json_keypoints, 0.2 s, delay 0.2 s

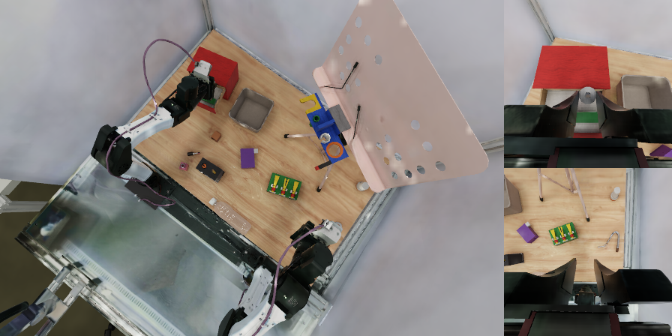R 222 -313 286, 74 0 -67, 1 -100 0, 36. L 476 322 162, 90 19 -39, 21 -98 1, 34. Camera 170 -107 1087, 13 8 -99, 60 -80 1
{"right": {"points": [133.2, -313.2, 367.1, 221.8, -284.8, 286.4, 222.2, -340.6, 286.4]}, "left": {"points": [368.1, 299.5, 209.7, 481.6, 295.7, 162.7, 470.6, 348.3, 162.3]}}

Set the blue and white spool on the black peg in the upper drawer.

{"right": {"points": [133.2, -313.3, 367.1, 221.8, -284.9, 286.4, 222.2, -340.6, 286.4]}, "left": {"points": [365.3, 298.9, 202.1, 474.3, 311.4, 152.4, 470.2, 331.0, 152.3]}}
